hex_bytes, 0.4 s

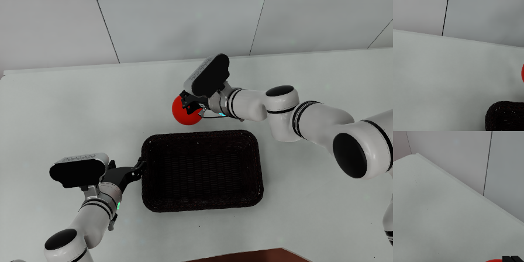R -27 836 406, -54 72 44, 63 0 78, 2. L -159 841 235, 8 75 65, 98 -17 7, 61. Camera 1017, 0 94 35, 100 0 0

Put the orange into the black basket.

88F7F2736800800800FFF82A7DC7CE80080080000A
